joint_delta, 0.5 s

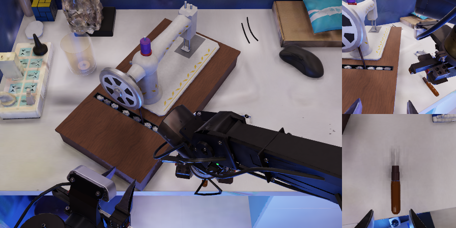R joints 35 101 71 -47 18 54, 320 -124 56, 32 -11 -94, -33 -95 0, 36. L joints -43 76 22 47 -7 3, 286 41 147, 76 -63 -17, -64 -77 1, 43. Camera 0 0 745, 56 -10 -82, -18 -98 -1

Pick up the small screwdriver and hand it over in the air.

R500500502495498501499 L485542528528529511497
